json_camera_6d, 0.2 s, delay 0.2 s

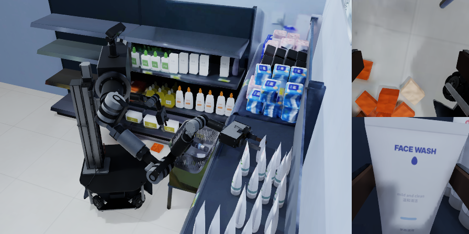R 361 118 1380, 81 36 -47, -59 37 -72, 57. L -91 86 2673, 22 83 52, -18 56 -81, 74. Base. Head -27 39. Camera 966, 0 -83 -56
{"right": {"position": [0.361, 0.118, 1.380], "rotation": [0.080, -0.857, -0.510, -0.586, 0.373, -0.719], "gripper": 0.057}, "left": {"position": [-0.091, 0.086, 2.673], "rotation": [0.959, -0.083, -0.271, -0.181, 0.556, -0.812], "gripper": 0.074}, "base": [0.000, 0.000, 0.000], "head": [-0.469, 0.677]}

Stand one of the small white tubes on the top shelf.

{"right": {"position": [0.362, 0.121, 1.383], "rotation": [0.080, -0.857, -0.510, -0.586, 0.373, -0.719], "gripper": 0.050}, "left": {"position": [-0.090, 0.086, 2.673], "rotation": [0.959, -0.083, -0.271, -0.181, 0.556, -0.811], "gripper": 0.074}, "base": [0.000, 0.000, 0.000], "head": [-0.469, 0.677]}
